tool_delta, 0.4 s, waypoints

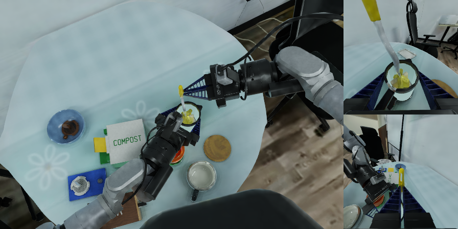R 39 624 328, -96 25 -9, -14 -16 98, 7. L 54 763 316, 51 26 82, 85 0 -52, 88. Camera 867, 0 92 38, 100 0 0

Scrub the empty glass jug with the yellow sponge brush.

R516499492501498501493 L500500500500500500487
